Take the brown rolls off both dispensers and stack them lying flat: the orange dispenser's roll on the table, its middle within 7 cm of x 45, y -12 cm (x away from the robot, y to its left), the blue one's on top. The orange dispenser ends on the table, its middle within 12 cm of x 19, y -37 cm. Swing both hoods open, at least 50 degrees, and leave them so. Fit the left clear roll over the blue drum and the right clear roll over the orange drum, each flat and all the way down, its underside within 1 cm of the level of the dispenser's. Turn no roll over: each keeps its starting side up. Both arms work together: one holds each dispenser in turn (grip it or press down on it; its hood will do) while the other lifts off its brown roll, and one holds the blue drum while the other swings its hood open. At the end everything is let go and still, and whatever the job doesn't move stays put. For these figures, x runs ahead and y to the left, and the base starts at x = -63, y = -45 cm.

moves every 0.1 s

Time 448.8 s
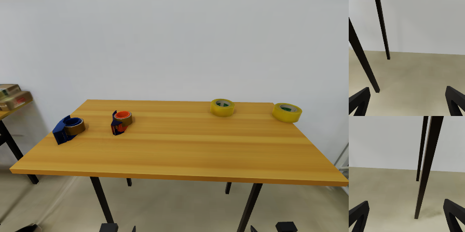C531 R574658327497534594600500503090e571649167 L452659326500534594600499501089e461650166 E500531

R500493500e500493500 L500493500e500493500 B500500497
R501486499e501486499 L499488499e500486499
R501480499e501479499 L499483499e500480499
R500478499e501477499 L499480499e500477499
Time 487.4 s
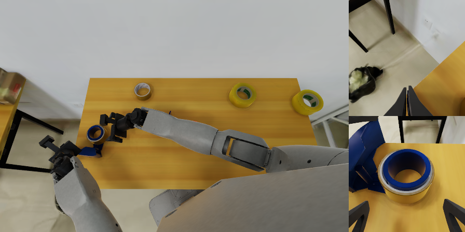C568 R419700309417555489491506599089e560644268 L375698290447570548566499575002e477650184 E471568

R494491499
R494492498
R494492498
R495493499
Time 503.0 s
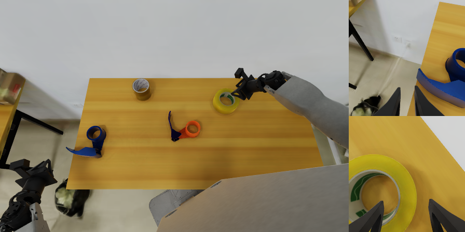C568 R578695362455584531558501581054e650618253 L374675272475556579595500530016e451635141 E471568

hold
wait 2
R498505501
R495511503
R493516506
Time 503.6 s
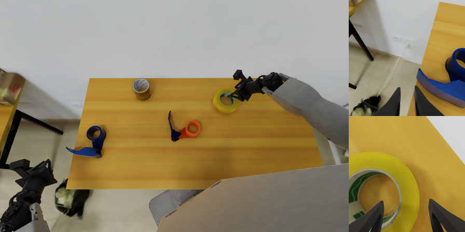C568 R577699362455584531558501582054e648620253 L374675272475556579595500530016e451635141 E471568

R491517508
R493513509
R495509507
R497503505
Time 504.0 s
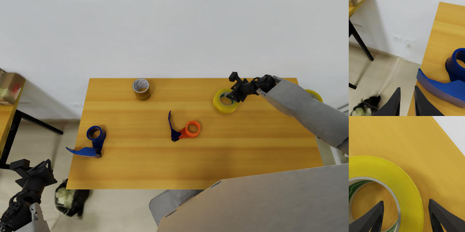C568 R574705364455584531558501582054e645623255 L374675272475556579595500530016e451635141 E471568

R499499503
R500498501
R500498501
R500498501
R500498501
hold
R500498501
R500498501
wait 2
R500499500500500500460
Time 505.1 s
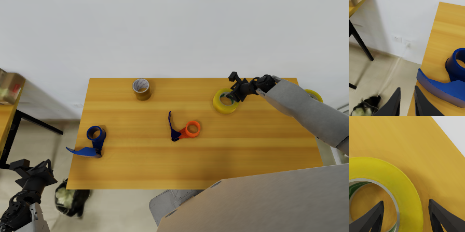C568 R574705364455584531558501581047e644623256 L374675272475556579595500530016e451635141 E471568

R500499500500500500460
R500499500500500500460
R501499500499500499470
R500499500499500499470
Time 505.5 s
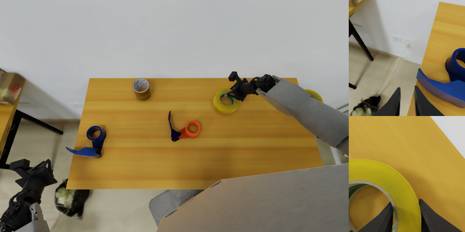C568 R574705365455584531558501581030e644623256 L374675272475556579595500530016e451635141 E471568

R500499500500500500470
R498492500
R497486499
R492471498
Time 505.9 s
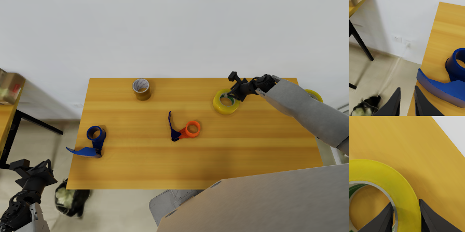C568 R574704364456584531558500581030e644623255 L374675272475556579595500530016e451635141 E471568

R488456499
R476447498501498501490
R467444497502497502490
R450457490501494503490
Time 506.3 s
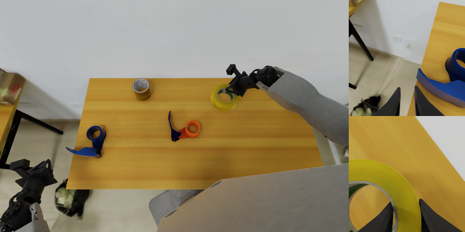C568 R567689362456585530557500582030e647620255 L374675272475556579595500530016e451635141 E471568

R440470486501492504490
R432482486501490504490e485507521
R429485487501490505490e480509523
R430486490502491505490
